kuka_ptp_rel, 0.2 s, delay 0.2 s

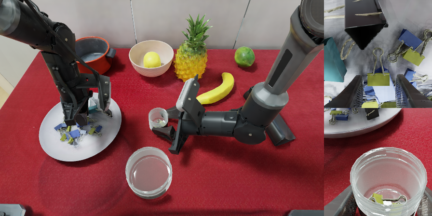R joints 29 131 -34 -41 -64 -3, 265 -8 26, 30 85 -44, 94 -34 -1, 51. L joints -18 114 -58 -3 47 61, 271 202 38, -15 3 -99, -97 -20 14, 28. Camera -2 -22 458, 59 2 -81, 2 -100 -1

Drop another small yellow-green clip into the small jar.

R: GRIP(46.9)
L: PTP_REL {A1 -0.01, A2 0.05, A3 -0.04, A4 0.00, A5 0.03, A6 0.01}
L: GRIP(10.9)
